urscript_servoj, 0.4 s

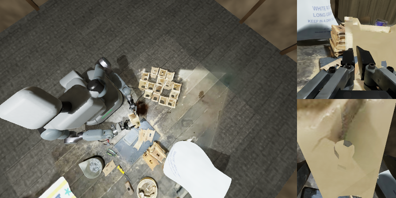R joints -58 67 -21 88 -27 24 -10, 342 185 275, 32 94 -10, 72 -18 67, 100. L joints 118 -65 -41 -112 -33 -23 24, 316 251 332, 93 -36 -10, -35 -93 14, 7. Camera 411 341 1449, -12 12 -98, 69 72 0
servoj([-1.0138, 1.1752, -0.3733, 1.5439, -0.4706, 0.4273, -0.1728]) # right
rq_move(3) # right
servoj([2.0552, -1.1332, -0.7198, -1.9506, -0.5742, -0.4062, 0.4137]) # left
rq_move(237) # left

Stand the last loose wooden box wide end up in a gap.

servoj([-1.0822, 0.9688, -0.3193, 1.6717, -0.4237, 0.4728, -0.1781]) # right
rq_move(0) # right
servoj([2.0651, -1.1304, -0.7301, -1.9574, -0.5841, -0.3953, 0.4023]) # left
rq_move(255) # left
